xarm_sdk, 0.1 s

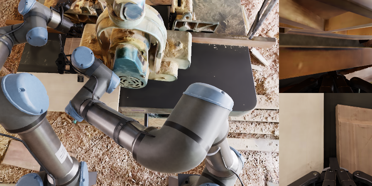R 525 239 21, 27 35 -90, 96 0 29, 0. L 734 246 19, 17 -54 -83, 0 -84 55, 0. Camera 103 -94 878, 35 4 -94, 5 -100 -3
right.set_servo_cartesian([525.4, 238.9, 21.3, 162.2, -19.4, 96.3])
right.set_gripper_position(3)
left.set_servo_cartesian([733.8, 245.8, 19.0, 146.5, -8.2, 5.3])
left.set_gripper_position(0)

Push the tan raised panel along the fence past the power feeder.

right.set_servo_cartesian([528.4, 239.4, 18.5, 162.3, -19.3, 96.3])
left.set_servo_cartesian([732.2, 245.9, 19.0, 146.5, -8.2, 5.3])
